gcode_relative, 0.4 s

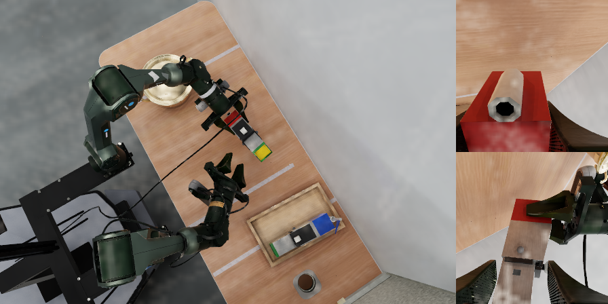R 309 -64 148, 66 63 -41, -29 71 64, 44. L 385 40 80, 28 -74 -61, 96 19 21, 48. Camera 213 -201 1102, 10 18 -98, 87 -49 0

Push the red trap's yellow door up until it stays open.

T1 G91 G1 X8.9 Y6.4 Z9.5 A-1.1 B-3.2 C5.7 S30.2
T2 G91 G1 X36.8 Y34.6 Z-4.1 A8.8 B-21.3 C-14.2 S3.2
